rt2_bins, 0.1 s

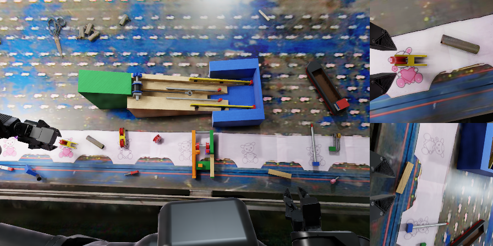R 156 -316 95, 65 -2 -76, 12 -98 13, 29. L 339 580 67, -3 -9 -100, -97 25 0, 37. Camera 153 -7 1102, 24 7 -97, 1 -100 -7

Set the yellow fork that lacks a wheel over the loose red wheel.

0 128 115 126 131 127 104 184 128 128 128 128 128 128 161
